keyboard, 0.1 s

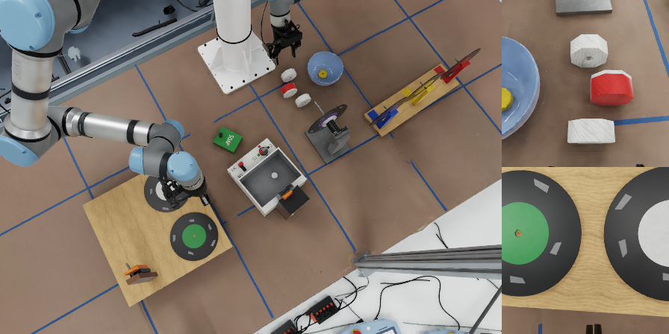R -177 1275 241, 3 100 -2, -53 4 85, 4. L 140 1354 821, 17 92 -35, -90 0 -43, 76. Camera 1445, 0 97 26, 100 0 0

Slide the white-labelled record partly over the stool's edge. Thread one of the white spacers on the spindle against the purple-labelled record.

R> a12 f3 s7 x4
